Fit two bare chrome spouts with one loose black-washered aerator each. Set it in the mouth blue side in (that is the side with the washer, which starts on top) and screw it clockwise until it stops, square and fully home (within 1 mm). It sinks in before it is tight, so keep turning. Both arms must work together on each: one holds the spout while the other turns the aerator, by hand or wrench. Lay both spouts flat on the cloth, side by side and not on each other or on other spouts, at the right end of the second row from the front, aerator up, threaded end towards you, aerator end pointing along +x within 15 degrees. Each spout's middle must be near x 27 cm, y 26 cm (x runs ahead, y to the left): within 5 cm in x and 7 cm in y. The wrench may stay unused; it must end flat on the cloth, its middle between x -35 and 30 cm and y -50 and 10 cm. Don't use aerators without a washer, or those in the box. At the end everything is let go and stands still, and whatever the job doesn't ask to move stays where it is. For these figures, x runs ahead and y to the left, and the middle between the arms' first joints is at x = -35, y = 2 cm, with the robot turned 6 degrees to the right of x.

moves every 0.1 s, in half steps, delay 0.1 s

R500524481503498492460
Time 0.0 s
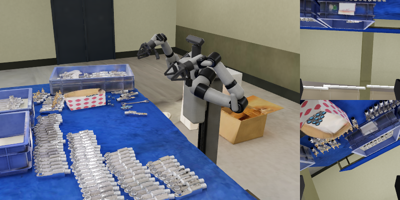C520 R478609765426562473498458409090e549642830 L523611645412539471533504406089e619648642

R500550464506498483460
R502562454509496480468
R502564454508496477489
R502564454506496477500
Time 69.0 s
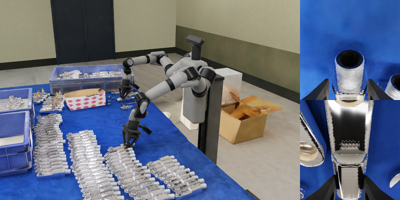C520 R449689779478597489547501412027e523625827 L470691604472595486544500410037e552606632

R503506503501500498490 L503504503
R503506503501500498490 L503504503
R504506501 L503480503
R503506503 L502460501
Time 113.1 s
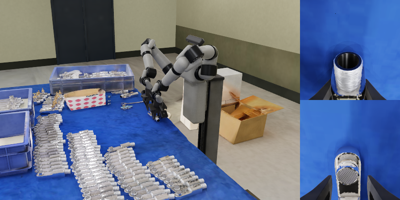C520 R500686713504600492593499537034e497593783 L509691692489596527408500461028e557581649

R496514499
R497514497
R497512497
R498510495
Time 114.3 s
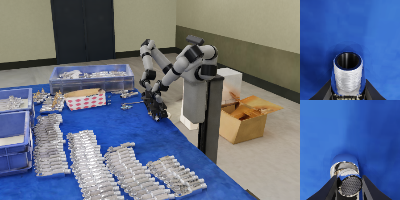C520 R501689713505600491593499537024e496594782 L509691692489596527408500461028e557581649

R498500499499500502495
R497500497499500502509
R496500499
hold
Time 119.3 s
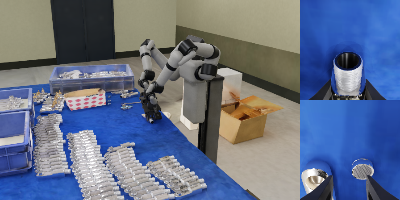C520 R497689711504600491593500537033e496594780 L499691686487596526408498460028e550576661

R500486500500514500500
R502476501502528501500
R500478500504536501508
R495484496501536503508
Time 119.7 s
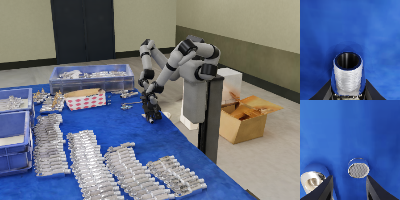C520 R498687712504600493597498525034e496594781 L499691686487596526408498460028e550576661

R498494499502538501505
R500496500502538501500
R498496499504536501500e499504504
R496496501504536501500e501500503
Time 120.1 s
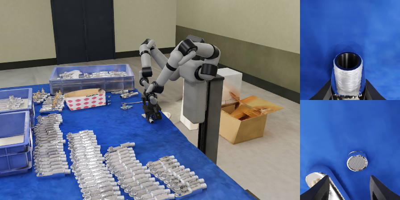C520 R498686712502600494600498499040e497594781 L499691686487596526408498460028e550576661

R496498499502538501500
R501498498503536499500
R497498501504536501500
R497498501504536501500e503498510
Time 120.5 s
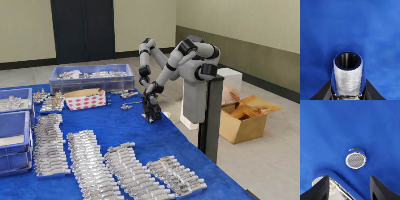C520 R499685711501600495596498473040e497592781 L499691686487596526408498460028e550576661

R499500502504536501500e499506515
R501500498502538501500
R500500500502538501500
R501500504504538499500e502506518
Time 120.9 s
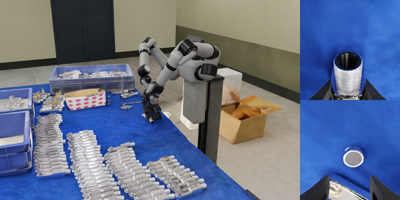C520 R499686711500600498586499449040e497592783 L499691686487596526408498460028e550576661

R496496501504538501500e500516523
R500500500503538499500
R502500501501522498500
R501500503500506500500
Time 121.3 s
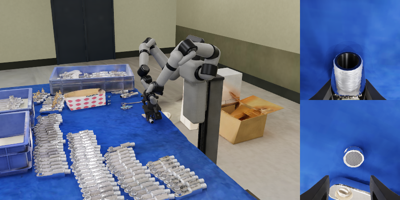C520 R499686711500600501571501430040e498592785 L499691686487596526408498460028e550576661

hold
hold
hold
R501510503
R506520502
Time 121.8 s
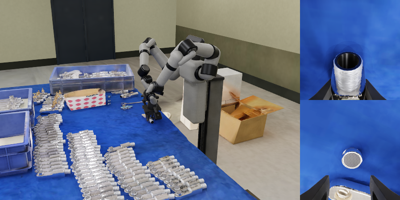C520 R499686711500600500570500429040e498593786 L499691686487596526408498460028e550576661

R508524503
R507526505e491530507
R505522504e493530508
R506516502
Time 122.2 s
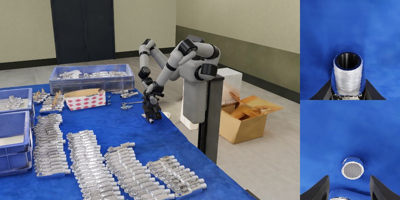C520 R500690713500600501570501428040e497595786 L499691686487596526408498460028e550576661

R501508496
R498510495
R501512498
R501510498
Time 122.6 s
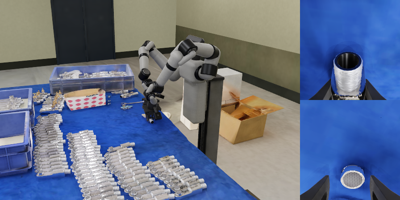C520 R500692713500600501569501428040e496598787 L499691686487596526408498460028e550576661

R501508498
R501508498
R501506498
R501504498500500500471
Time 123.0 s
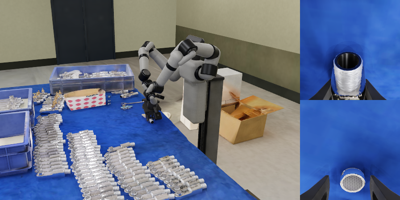C520 R500693713500600501570501428040e496599786 L499691686487596526408498460028e550576661

R501504498500500500471
R501502498500500500484
R501502498500500500490
R501502498500500500490
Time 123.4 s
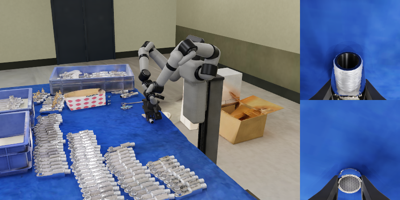C520 R500693713500600501570501428022e496598786 L499691686487596526408498460028e550576661

R501502498500500500490
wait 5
R497480497
R493458495498500499490
R473448482492500497490
R452448468486502497490
R460466471487504495490
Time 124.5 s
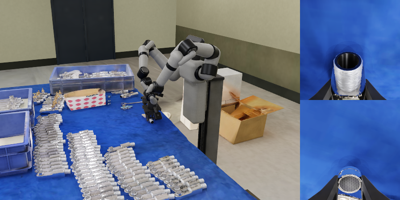C520 R497688711501600499569498428022e497597787 L499691686487596526408498460028e550576661

R478484486492500497490
R488494491
R488494491496500499490
R492496493
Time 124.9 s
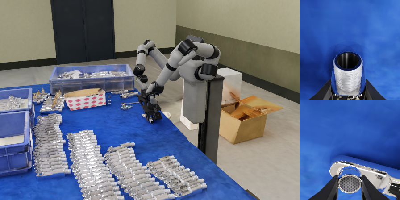C520 R492684707502600493569494428022e497597786 L499691686487596526408498460028e550576661

R494500494
R492504493499500497490
R492504493
R496504499
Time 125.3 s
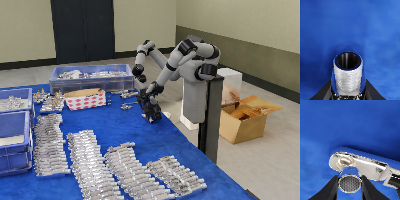C520 R490683705502600491568492427022e496597786 L499691686487596526408498460028e550576661

hold
hold
hold
R502506507499498497490
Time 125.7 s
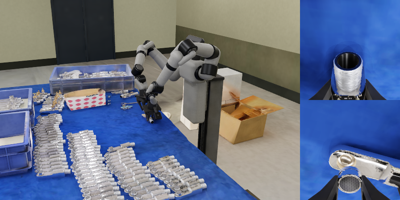C520 R490683705502600492568492427022e496597785 L499691686487596526408498460028e550576661

R501510509
R501508509
R501508503
R502510501
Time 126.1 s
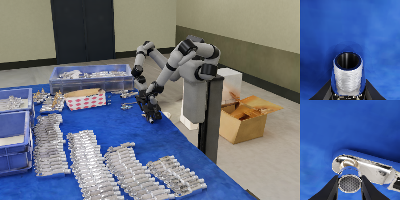C520 R490685706503600491569492428022e496598786 L499691686487596526408498460028e550576661

R502510501e499490491
R502508501e500488489
R499504497
R501504498
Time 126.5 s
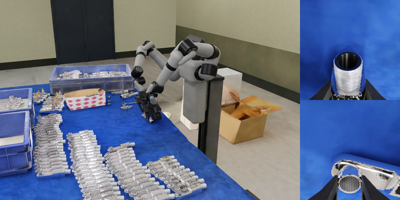C520 R490687706504599491568490428022e496598785 L499691686487596526408498460028e550576661

hold
hold
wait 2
R502504501
R503506499
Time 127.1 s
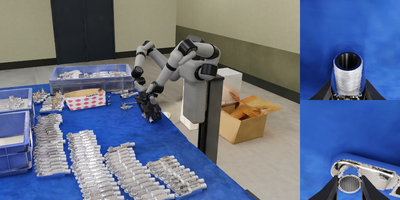C520 R490687706504600491569491428022e495598785 L499691686487596526408498460028e550576661

R503508499
R503508499
R502506501
R502504501
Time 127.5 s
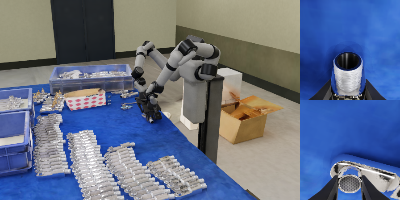C520 R490688706503600491569491428022e495598785 L499691686487596526408498460028e550576661

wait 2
R502502501500538494490
R502504501503574491490
R502502501504590489490
R499500502505588491490
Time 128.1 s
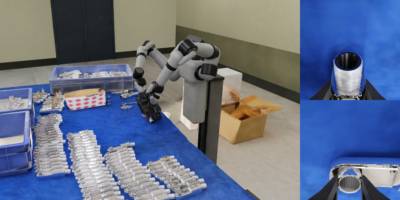C520 R490689705504599490541490409022e496598787 L499691686487596526408498460028e550576661

R501498503505588491490
R501500503506610489490e507508517
R503504510508582490490
R504502508504522495490
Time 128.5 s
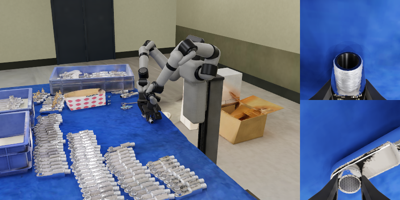C520 R489689705504599490485491402022e497598791 L499691685486596526408498460028e550576661

R503502503
R503504503
R500500500500500500490
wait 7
R502500501500500500514
R502500501500500500509
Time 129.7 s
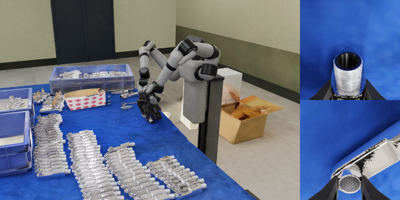C520 R490689705504599490480491402023e497599791 L499691685486596526408498460028e550576661

R502500501500500500507
R496498499
R496498499
hold
R497492501500500500512
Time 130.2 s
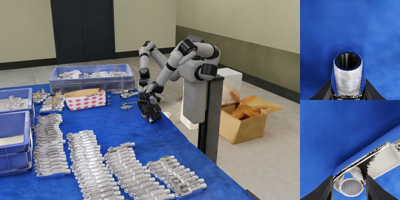C520 R490690706504599490480491402032e497599791 L499691685486596526408498460028e550576661

R497486501500500500513
R499488502499462504508
R500494500497424508500
R492498504498410510500
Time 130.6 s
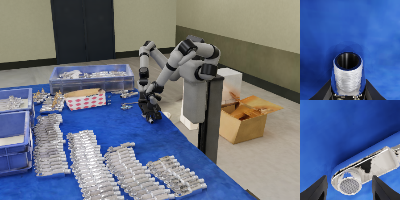C520 R491688705505599490498490401044e497599791 L499691685486596526408498460028e550576661

R496498501497410509500
R501500498497410509500
R501502498497410509500
R507504498497408508494
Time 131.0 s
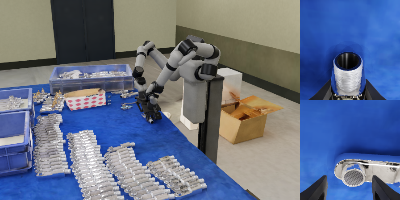C520 R489688706502600490559491420044e496599787 L499691685486596526408498460028e550576661

R508502496498408506494
R507504498499448502500
R509506499501486498500e497500490
R509502499e500490494
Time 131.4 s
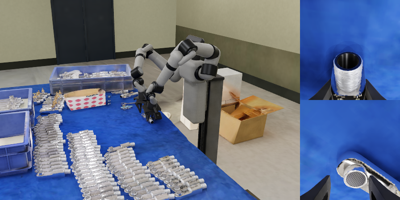C520 R489688706502599490590494457038e494602783 L499691685486596526408498460028e550576661

R507498498
hold
hold
hold
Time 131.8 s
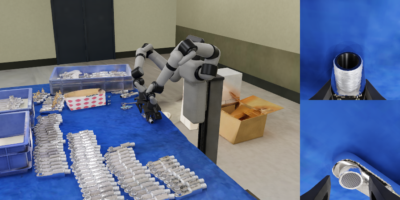C520 R489688705502599490590494457038e494602782 L499691685486596526408498460028e550576661

R503506499
R503512499
R503512499501500498495
R502510501501500498495e502486490
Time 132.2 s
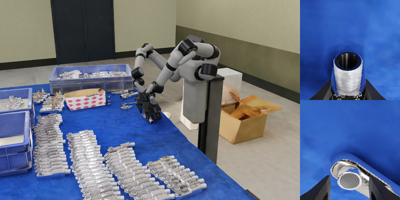C520 R490688705503599490590493457037e494601781 L499691685486596526408498460028e550576661

R502508501500500500495e501484492
R497500501501498503495
R496498499499498502495
R496500501499498502495
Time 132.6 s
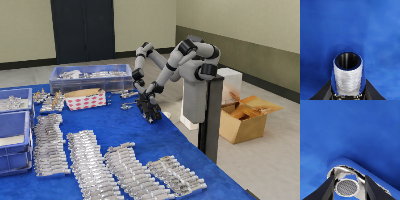C520 R490690705504599490590492457028e494600780 L499691685486596526408498460028e550576661

R500500500500500500495
R500500500500500500495
R500500500500500500495
R500500500500500500495
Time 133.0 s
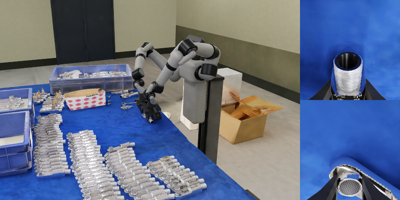C520 R490690705503599490590493457023e494600780 L499691685486596526408498460028e550576661

R500500500500500500495
R500500500500500500509
hold
hold
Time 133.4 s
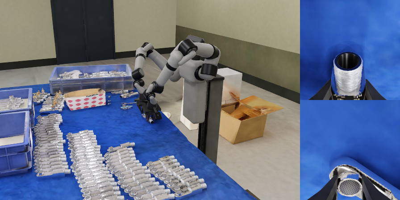C520 R490690705503599490590493457023e494600780 L499691685486596526408498460028e550576661

hold
R500500500501538496490
R500500500503574492490
R502500501503590491490
R500500500503590491490
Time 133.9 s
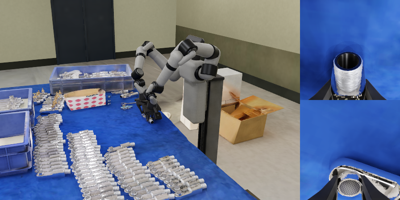C520 R490690705503599490571491430023e495598782 L499691685486596526408498460028e550576661

R500504500503590491490
R500500500500500500490
R500500500500500500490
R498502499503514499490
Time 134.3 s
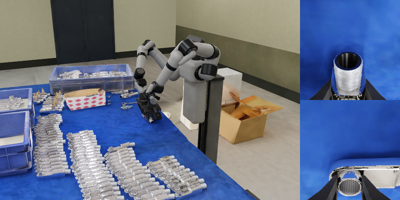C520 R490690705503599490544490411023e496596786 L499691685487596526408498460028e550576661

R501500503501516498490
hold
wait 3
R499500502501528498490
R499504502502556494490
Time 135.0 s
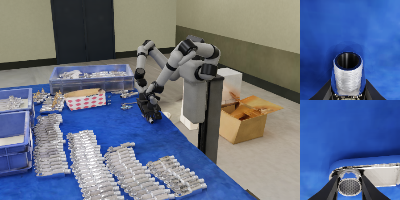C520 R490690705503599490535490407023e496596786 L499691685487596526408498460028e550576661

R499502502504540495490
R499502502503512499490
R499504502
R499506502
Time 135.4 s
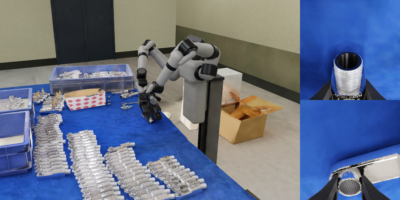C520 R490690705503599490515489402023e497596788 L499691685487596526408498460028e550576661

R500500500500500500490
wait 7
R500502500500500500518 L501500498499500502490
R500502500500500500518 L499500497498500506490
R495480509502498501514 L498500499497500508490
R489458517506496502500 L500500500495500507490e516512467
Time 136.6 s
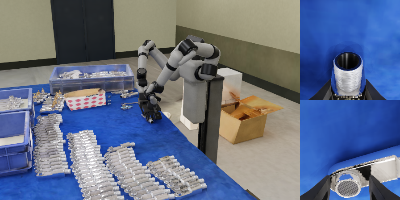C520 R490690705503599490515490402039e497596789 L499691685485596525409496460028e550576660

R473450533509492503500 L501482498496498505490e531506460
R460456547512488507500e515490529 L501464496499494504490
R461470543511490506500e511502527 L502462490
R466478547506490506500 L490454488501492504490
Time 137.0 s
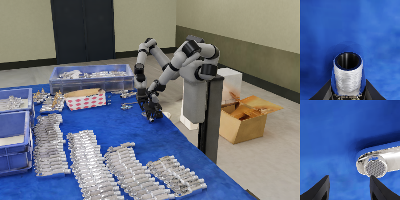C520 R486683712503600498522497402039e500594793 L499688685481595523409492458028e555576656

R468484561505488504500 L489452483502484501490e539496476
R467484562503490503500 L490452480502482501490e541500470
R469484563501490503500 L487466472504478501490
R470486566499488504500e525538560 L490482462503474499490
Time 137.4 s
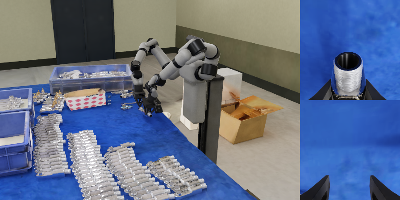C520 R481681724501600501529501404039e503596801 L496679682477595522414491449028e561574653

R470486566499490504500e525544560 L483482464503474499490
R472490566497492501500 L476484460502474501490e514512478
R474492567498490499500 L476488455503472499490e511518474
R471492568500492500500 L480494455503472499490
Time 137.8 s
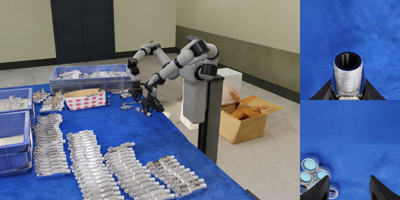C520 R476679737500600501537501407039e507603811 L494676676475595520424493436028e564575650

R472490566499492502500 L483496453503470497490
R471488568499490504500 L479490458503472499490
R469488568499490504500 L475488457502472501490
R479490539 L476490449503466499490e503518480
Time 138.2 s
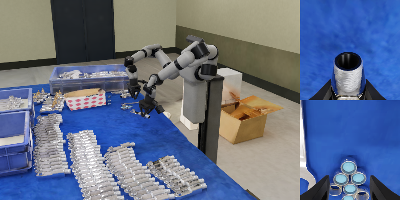C520 R471678751501600501543501410039e511609818 L491676668473595516438496422028e564578647

R490492511 L472488443503462497490e502524477
R497494501 L472490437504458495490
R497494501 L475496434502458494490
R497496501 L470494436503458499490
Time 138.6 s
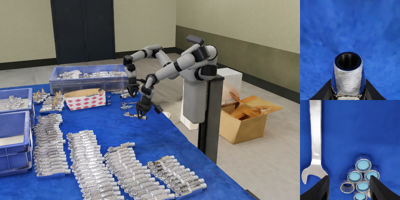C520 R469677754500600500543500410039e513611819 L486674657472595511461499408028e564581644

R498496499 L466496435502460501490e492524482
L468504435500460500490e488530481
L469510432503460499490
L489512454501474498490
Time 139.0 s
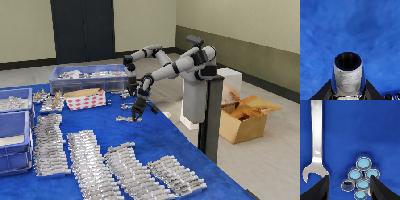C520 R469677754500600501544501410039e513610819 L478674644469595503488499401028e562585642

L481506457500476500490
L471502458502470501490
L474500459499476502490
L481506457501476498490
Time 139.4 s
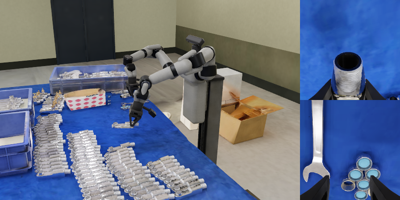C520 R469677754499600501544501410039e513610819 L474676634469595497508499400028e558588641

L477506451503470499490
L475500457499476502490e485522495
L483504470500482500490e489520494
L485506471502480501490
